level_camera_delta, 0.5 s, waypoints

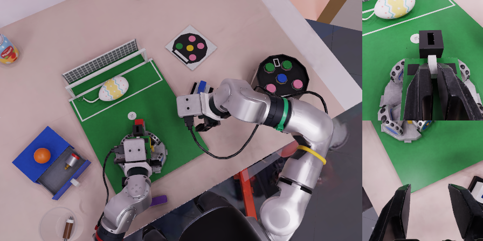R 39 769 257, -41 91 -5, -11 1 99, 41. L -115 833 218, -9 51 85, 99 1 10, 8. Camera 915, 0 95 32, 100 0 0

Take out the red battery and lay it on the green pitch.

R500500500500500500501 L502475485523501502497
